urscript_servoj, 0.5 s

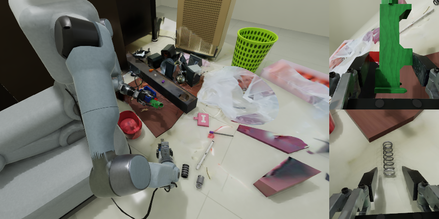R joints -87 40 1 70 17 30 -27, 208 -272 11, 43 65 -62, 83 -55 0, 40. L joints 10 -60 111 -81 -7 -24 -58, 321 -44 159, 44 -88 -16, -73 -26 -63, 57. Camera -97 -660 893, 43 53 -74, 77 -63 0
servoj([-1.5105, 0.7035, 0.0125, 1.2183, 0.2972, 0.5176, -0.4763]) # right
rq_move(154) # right
servoj([0.1778, -1.0465, 1.9457, -1.4072, -0.1202, -0.4272, -1.0072]) # left
rq_move(111) # left

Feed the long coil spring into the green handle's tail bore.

servoj([-1.4858, 0.7426, 0.0186, 1.1922, 0.2690, 0.5034, -0.4924]) # right
rq_move(155) # right
rq_move(212) # left
